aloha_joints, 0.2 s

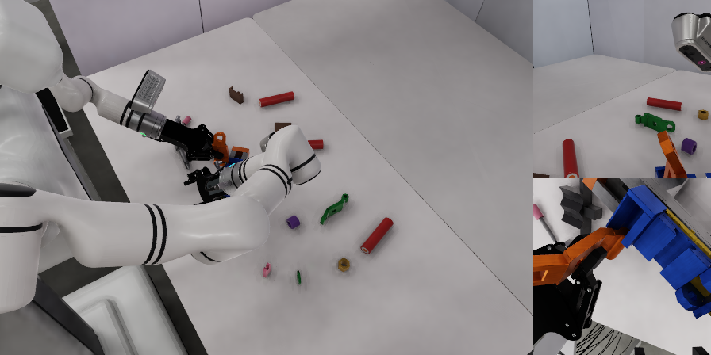R joints 60 108 -117 -37 -84 -84 -164, 255 6 105, -41 55 -73, -10 -82 -56, 46. L joints -11 -90 155 85 112 -22 -148, 352 70 113, 67 -63 -38, -70 -71 -6, 9. Camera 115 -540 935, 29 50 -82, 86 -51 0
[-0.184, -1.569, 2.712, 1.486, 1.958, -0.380, -2.586, 0.15, 1.040, 1.879, -2.041, -0.640, -1.463, -1.464, -2.855, 0.73]

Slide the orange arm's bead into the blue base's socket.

[-0.191, -1.584, 2.703, 1.476, 1.950, -0.370, -2.579, 0.00, 1.040, 1.879, -2.041, -0.640, -1.463, -1.464, -2.855, 0.71]
